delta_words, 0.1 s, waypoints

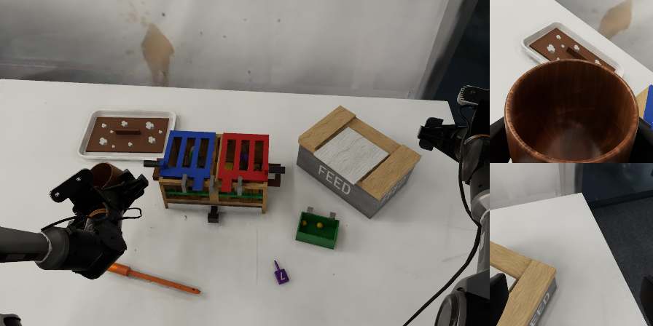R 388 547 510, 30 57 76, 93 0 -37, 99. L -265 673 494, -20 45 87, 84 -38 39, 76. Camera 821, 0 77 64, 100 0 0

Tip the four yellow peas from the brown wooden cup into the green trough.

R left 1 tipnear 1 open 1 L left 50 down 10 away 20 tipnear 2 ccw 3 tipleft 7 close 41
